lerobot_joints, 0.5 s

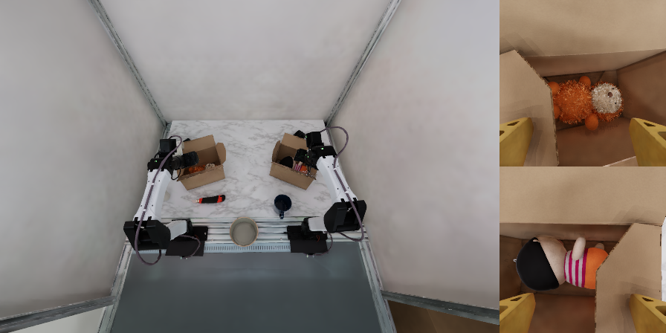R joints 6 80 73 -59 9 27, 322 -303 190, 41 -11 -90, -39 -92 -7, 75. L joints 4 70 64 -49 6 -15, 317 299 208, 58 -9 -81, 20 -95 24, 75. Camera -157 1 984, 49 -1 -87, -1 -100 1
{"right_j1.pos": 5.8, "right_j2.pos": 79.9, "right_j3.pos": 72.8, "right_j4.pos": -58.8, "right_j5.pos": 8.6, "right_j6.pos": 26.9, "right_grip.pos": 80, "left_j1.pos": 3.6, "left_j2.pos": 69.8, "left_j3.pos": 64.1, "left_j4.pos": -48.8, "left_j5.pos": 5.8, "left_j6.pos": -14.8, "left_grip.pos": 80}

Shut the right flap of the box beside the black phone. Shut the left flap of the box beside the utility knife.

{"right_j1.pos": 7.8, "right_j2.pos": 80.1, "right_j3.pos": 66.7, "right_j4.pos": -52.3, "right_j5.pos": 10.8, "right_j6.pos": 30.2, "right_grip.pos": 80, "left_j1.pos": 1.3, "left_j2.pos": 70.8, "left_j3.pos": 57.3, "left_j4.pos": -42.3, "left_j5.pos": 1.9, "left_j6.pos": -17.4, "left_grip.pos": 81}
